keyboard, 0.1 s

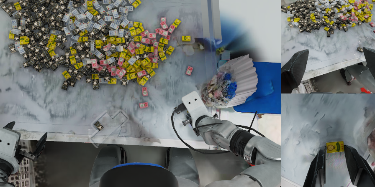R 159 1061 135, -15 90 41, 88 -7 48, 26. L -281 879 66, 29 58 76, 94 -2 -34, 82. Camera 1076, 0 98 18, 100 0 0

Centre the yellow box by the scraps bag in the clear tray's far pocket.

R> a2 r6 s1 q1 x9
